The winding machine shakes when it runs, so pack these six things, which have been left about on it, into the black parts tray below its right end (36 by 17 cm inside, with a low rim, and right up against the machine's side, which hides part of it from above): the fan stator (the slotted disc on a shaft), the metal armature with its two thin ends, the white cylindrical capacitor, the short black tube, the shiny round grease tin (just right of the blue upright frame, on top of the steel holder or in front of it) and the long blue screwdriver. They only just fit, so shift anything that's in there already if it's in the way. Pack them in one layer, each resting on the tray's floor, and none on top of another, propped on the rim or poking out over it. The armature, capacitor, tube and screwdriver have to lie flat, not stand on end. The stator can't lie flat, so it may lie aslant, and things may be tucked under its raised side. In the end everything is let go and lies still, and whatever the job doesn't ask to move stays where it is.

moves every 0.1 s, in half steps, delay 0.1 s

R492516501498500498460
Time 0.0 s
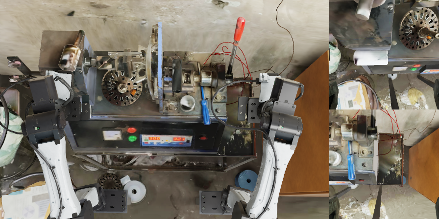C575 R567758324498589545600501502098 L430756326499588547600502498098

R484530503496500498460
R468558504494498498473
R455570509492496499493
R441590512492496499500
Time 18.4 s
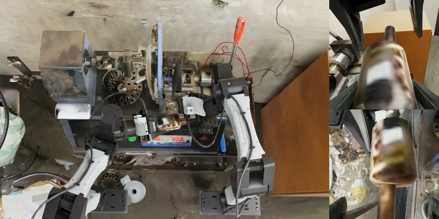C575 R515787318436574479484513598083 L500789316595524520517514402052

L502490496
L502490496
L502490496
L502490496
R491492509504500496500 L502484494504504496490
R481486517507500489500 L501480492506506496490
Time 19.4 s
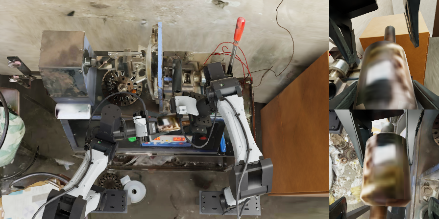C575 R509785317438576480484513598083 L501786315596521518514516402052

R482532505508504493500
R487528511510504495500
R493518513512502495489
R497510512512500495489
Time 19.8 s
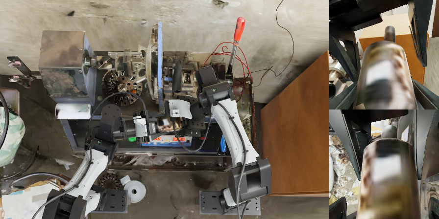C575 R506789316439576480485514598081 L501786314596521517514516402052

R499506510510500495494
R501504508510500495500
R501504508510498495500
R503504508510498495500
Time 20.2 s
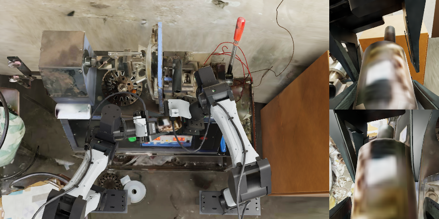C575 R506790317439577481486514598073 L501786314596521517514517402052

R498508506506498498460
R494512506502498500460
R495512508502498500460
R495512510504498500460
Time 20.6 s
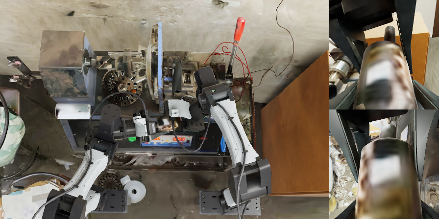C575 R506790316439577480486515598052 L501786315596521518514517402052

R495512510504498500460
R495512510504498500460
R487496511507498508490 L496530494488496505533
R479480511509498513490 L491558491477494512533
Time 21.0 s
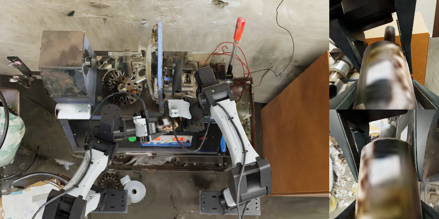C575 R506790316439577480486515598052 L501786315596521517514517403053

R495468516511498511490 L469554486473492512528
R511456517511498507490 L445556482467490512500
R533442516509500507490 L416546476465484512500
R551436515509502507490 L403538466465482510500
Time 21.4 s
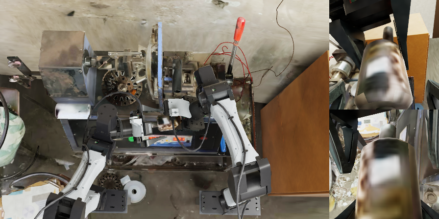C575 R506788317439577481486513598052 L497784315596520519515518403083

R582460498504510506490 L409554462451470513500
R601484479502516506490 L419574459439460516500
R620514474504522506490 L433570464435454516500
R629532475510526505490 L436558476439448516500
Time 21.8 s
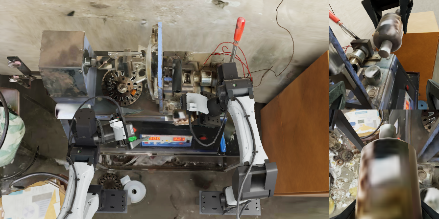C575 R521786320437576487496513599052 L483780313593521531528516405083

R633554483508530505490 L435554482439446516500
R636570489504530506490 L431550487437442514500
R636578495506532506490 L425552485437442514500
R634582499506532506490 L420556479435444514500
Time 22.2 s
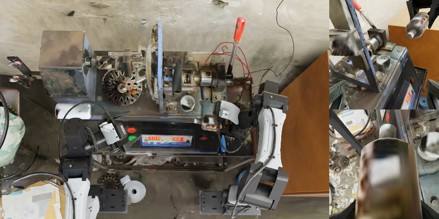C575 R545797316434575500518516597052 L475775312583528548547511413083

R627590503509532507490 L414554478435444514500
R623594510509534507490 L414554474435444514500
R610604525509538509490 L414552468435446512500
R601610537509542511490 L413554464435448510500
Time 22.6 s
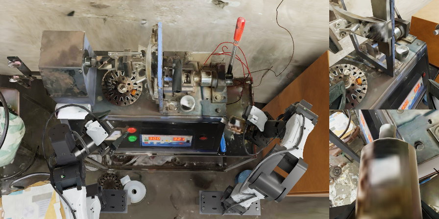C575 R567813316433573515540519590052 L463770313567537565568505427083

R580622553509540511490 L411554462435450510500
R563628566511542511490 L415554460434452508500
R544630587513540509490 L415552456436452506500
R533628604517538507490 L415548454438452506500
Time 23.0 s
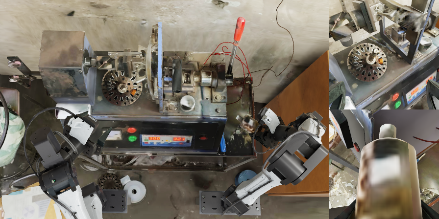C575 R581836321435571527556521580052 L448765313546549574584503446083

R518626615519536507490 L415546452438452504500
R508624624519534507490 L417544452438452502500
R503620632520532507490 L416546450438450500500
R501616638522532506490 L416548446438450498500
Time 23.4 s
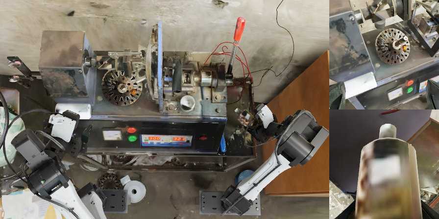C575 R582862332439571535568523570052 L434760312525559577594504467083

R503612638522530504490 L424550445440452496500
R503606638522528501490 L430552445441456494500
R501586632522524501490 L448554445445462490500
R499570626522522501490 L458556447449464487500
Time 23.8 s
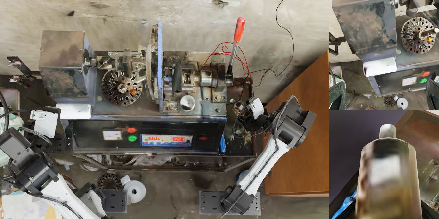C575 R581886347445571543576522561052 L420757311506569572599507485083

R502548614520518501490 L479560449455474485500
R503536604520514501490 L495560452461480485500
R506518586516510499490 L503562456463484482500
R505508572514506499490 L505562458465486482500
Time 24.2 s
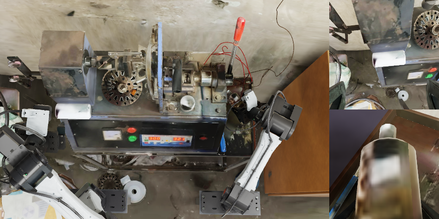C575 R579899359448570549581522555052 L415757310500573568599507493083

R506494552514504499490 L507560459467488482500
R505486540514502499490 L507560461467488482500
R506482530514500499490 L507558461467488482500
R506482530514498497490 L507558461467488482500
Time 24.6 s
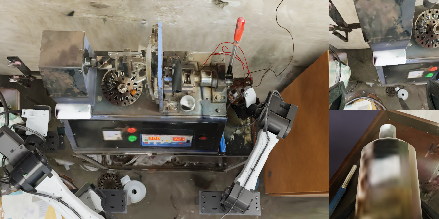C575 R579901363449570550582523552052 L415757309499574568600507494083

R506482530516498497490 L509558461469490482500
R506482530516498497490 L509558461469490482500
R506482530516498497490 L509558461469490482500
R506482530516498497490 L509558461469490482500
R506482530516498497490 L509558461469490482500
R506484528514498497490 L509558461469490482500
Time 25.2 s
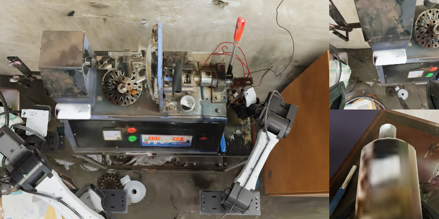C575 R579901364449569551582523552052 L415757309499574567600507494083

R504484524512498497490 L510554465471490482500
R499488518510498499490 L510548471475492484500
R497490510506498502490 L510534477481496487500
R497492508506498502490 L511524481487498491500
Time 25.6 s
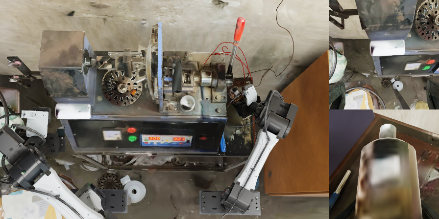C575 R580900366450568553583519553052 L415761307500579561600503497083

R497492508 L511522483487498491500
R497492508 L511520483489498491500
R497492508 L513520485489498491500
R497492508 L513520485489498491500
R496492506 L513518485489500493500
R496492506 L513518485489500493500
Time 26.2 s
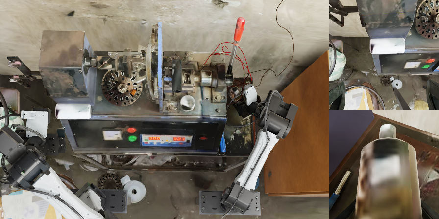C575 R580900366450568554583519553052 L414762306499580560600502498083

R496492506 L513518485489500493500
R496494504 L513518487491500493500
R496494504 L513518487491500493500
R494494504 L513518487491500493500
R496494504 L513518487491500493500
R503472520508498495490 L513518487491500493500
R512452535513500487490 L513518487491500493500
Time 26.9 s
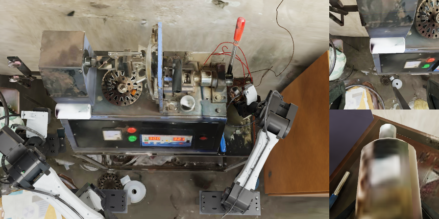C575 R580900366451568554583518553052 L415762306500580560600502498083

R511454539515500483490 L511514489491500493500
R511456539515502479490 L509508491494500494500
R511462547516502473490 L506504494
R511468549516504469490 L504502496
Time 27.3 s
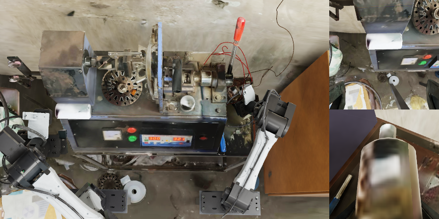C575 R578900367452569555583514554052 L416764305502582557600499498083

R503498544512506469490
R493526539508508471490
R493534541508508477490
R494542534505508484490
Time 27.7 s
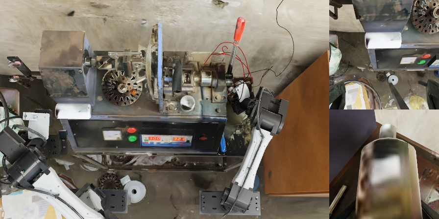C575 R574901372459571557583504556052 L416764305502582557600499498083

R500538526503508488490
R506524528503508490490
R512510533505508490490
R512504533507508489490
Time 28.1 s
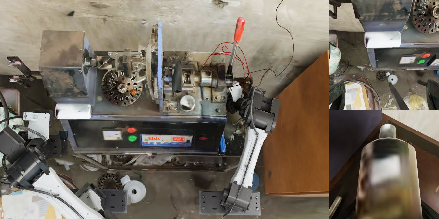C575 R571908373460573556583503555052 L416764304502583556600498498083

R512522501497508490490
R510546467485510491490
R510532473487508493514
R509516483490506497513
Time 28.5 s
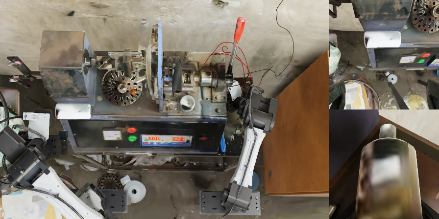C575 R570909375461572557584501555052 L416765304503583556600498498083

R509516483490506495512
R509516483490506495500
R521500479491506493500
R532484476493506490500
R536476467493506492500
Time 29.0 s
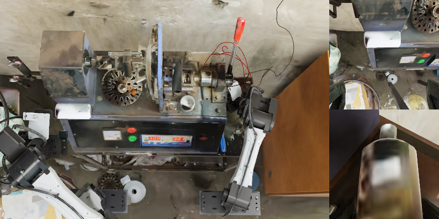C575 R570909374461572557584502555064 L416765304503583556600498498083

R536466475495504490500
R546460471497504490512
R548460463495504490512
R552450440497502490518
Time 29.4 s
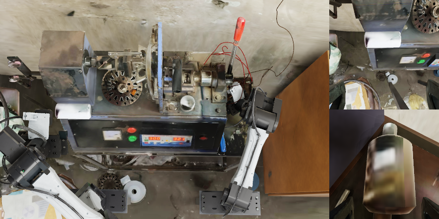C575 R572904370461573556584503555072 L416764304502583556600498498083

R557442424497502490513
R556420404501496488496
R553402398503490488490
R545376395511482483494
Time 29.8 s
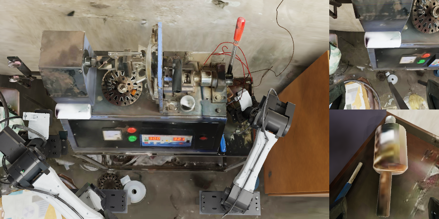C575 R578893358461573557584502555081 L416764304502583556600498498083

R537360393515478481500
R512354389515474481500
R492356388515470479500
R455362393513466479500
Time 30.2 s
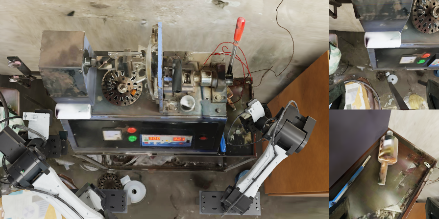C575 R584868345461568562578489561078 L416764304502583556600498498083

R427366395513466479500
R403380400508468477500
R389394407506472478500
R370410421504474478500
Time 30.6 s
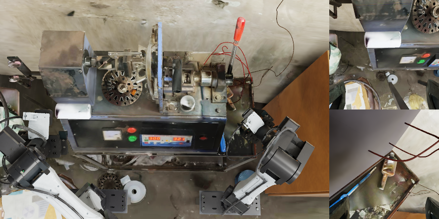C575 R574841333460563567565468569078 L416764304502583556600498498083

R363424427502478478500
R357444436501484478500
R362460441497492478500
R364478453497500478500
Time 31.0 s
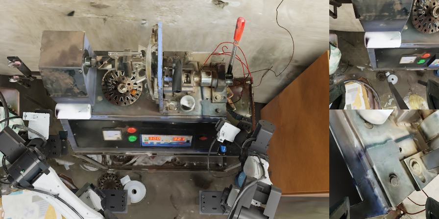C575 R547820326452557567542448574078 L416764304502583556600498498083

R371488465496508476500
R378500478498516474500
R385502496504524474500
R387492520514530473500
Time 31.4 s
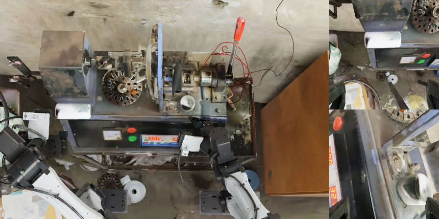C575 R514813316442557558522442578078 L416764304502583556600498498083

R380480540524530476500
R373476547531528480500
R369472549535526486500
R361474548537522487500
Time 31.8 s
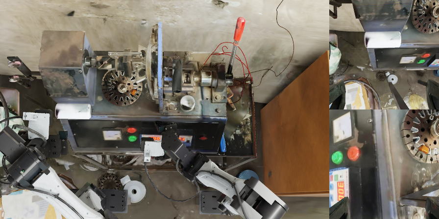C575 R486814314446562557509437577078 L416764304502583556600498498083

R359480546535518488500
R357488546533516486500
R359492546531514486500
R373502547529514484500
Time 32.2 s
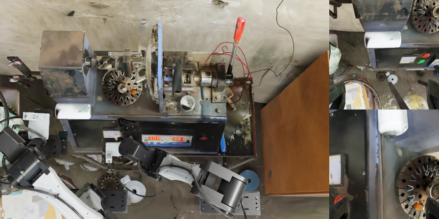C575 R455812317446556563505427569078 L416764304502583556600498498083

R391514544527512480500
R421526543523512478500
R441532542520512477500
R471536542516514477500
